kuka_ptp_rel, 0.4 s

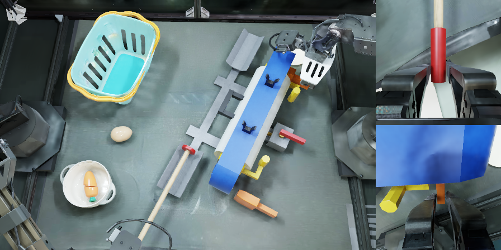R joints -40 -15 46 -2 58 -13, 159 -298 80, 0 -1 -100, 89 -46 1, 12. L joints -53 32 -7 18 78 -124, -317 158 63, 32 -14 -94, -44 -90 -1, 20. Camera -280 9 855, 36 2 -93, 2 -100 -1

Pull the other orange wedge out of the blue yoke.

R: PTP_REL {A1 -3.39, A2 -9.30, A3 5.26, A4 0.12, A5 3.89, A6 -3.48}
R: GRIP(0.0)
L: GRIP(0.0)
